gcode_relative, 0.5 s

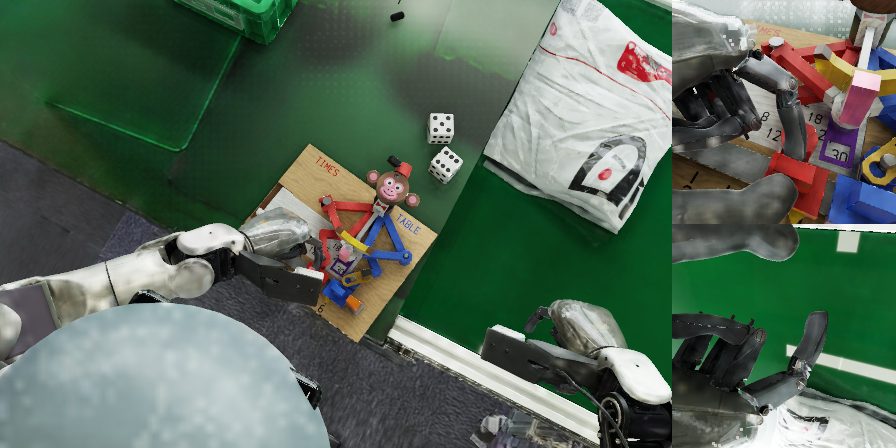R 366 -288 143, -26 17 -95, 90 40 -17, 36, tips 93 96 104, 39 147 135, 15 103 70, -4 109 76, -20 104 68. L 330 48 56, -10 -58 -81, -99 17 0, 9, tips 90 -113 94, 40 -130 128, 15 -102 70, -3 -112 70, -17 -107 70. Camera 141 -94 1157, 24 13 -96, 47 -88 0

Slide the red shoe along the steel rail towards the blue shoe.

T1 G91 G1 X0.0 Y0.0 Z0.0 A0.0 B0.0 C0.0 S40.8
T2 G91 G1 X0.0 Y-2.9 Z0.0 A0.0 B0.0 C0.0 S0.0
